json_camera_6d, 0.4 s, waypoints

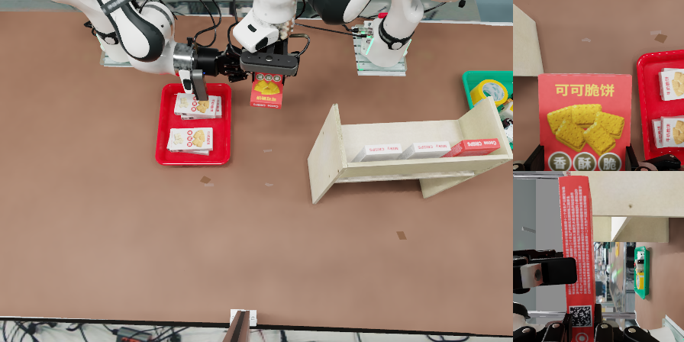R 6 -285 846, 99 11 -3, -1 32 95, 22. L 32 -241 822, -2 40 92, -99 -10 2, 75. Camera 1045, 1 -32 -95
{"right": {"position": [0.006, -0.285, 0.846], "rotation": [-0.117, 0.939, -0.322, -0.010, 0.323, 0.946], "gripper": 0.022}, "left": {"position": [0.032, -0.241, 0.822], "rotation": [-0.103, 0.913, -0.395, -0.995, -0.101, 0.025], "gripper": 0.075}}

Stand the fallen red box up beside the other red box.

{"right": {"position": [0.005, -0.286, 0.846], "rotation": [-0.117, 0.939, -0.322, -0.009, 0.323, 0.946], "gripper": 0.021}, "left": {"position": [0.031, -0.241, 0.822], "rotation": [-0.101, 0.913, -0.394, -0.995, -0.101, 0.021], "gripper": 0.089}}
